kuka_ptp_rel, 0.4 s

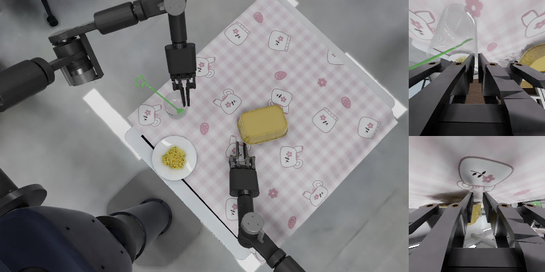R joints -16 70 -23 -101 2 40 -90, 516 -69 31, 60 57 -56, -67 74 4, 18. L joints -141 -82 131 -60 -81 102 -88, 484 166 97, -45 -55 -71, 77 -64 0, 6. Camera 332 -73 1153, 11 11 -99, 71 -70 0

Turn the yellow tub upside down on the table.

R: PTP_REL {A1 2.79, A2 -2.89, A3 -2.05, A4 -5.65, A5 -0.76, A6 1.69, A7 1.97}
R: GRIP(20.6)
L: GRIP(0.0)
